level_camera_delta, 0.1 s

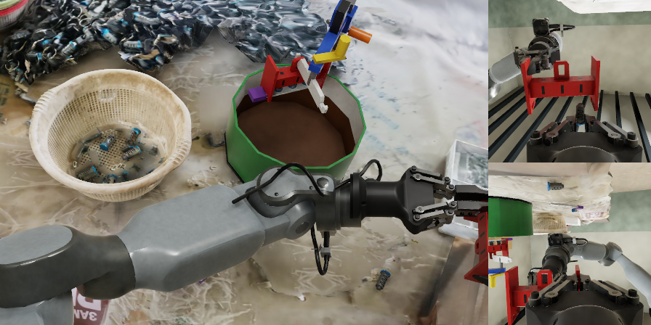R 420 685 318, -98 0 21, -21 0 -98, 5. L 424 614 392, 95 -28 -11, 11 0 99, 14. Camera 851, 12 82 56, 99 -14 0

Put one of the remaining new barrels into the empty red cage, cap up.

R500500500500500500495 L506503500498499499486
